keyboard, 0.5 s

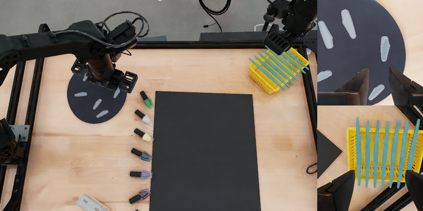R 330 718 460, -1 100 -3, 74 3 67, 52. L -160 823 388, 1 100 -2, 92 -2 -38, 19. Camera 887, -1 93 37, 100 2 0

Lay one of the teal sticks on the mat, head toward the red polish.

R> d2 f2 w9 e1 l2 x1 L> d1 f5 w4 q1 j1 x1
